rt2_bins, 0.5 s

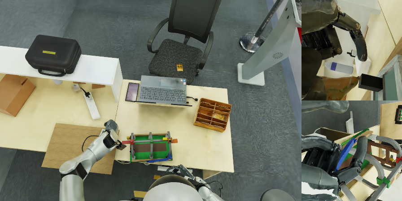R 214 -60 167, -21 97 -15, 94 25 25, 38, tips 26 106 128, 18 149 137, 2 107 74, -19 110 78, -39 109 74. L 481 325 55, 9 71 -70, -95 27 14, 27, tips 55 -113 114, 58 -146 129, 28 -105 68, 7 -114 72, -12 -119 68. Camera 74 43 1320, 46 1 -89, 5 -100 1

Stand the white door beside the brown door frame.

0 128 128 128 128 128 128 143 128 128 128 128 128 128 128 128 128 128 128 128 128 128 128 128 133 122 129 129 128 173 128 128 128 128 128 128 128 128 128 128 128 128 128 128 128
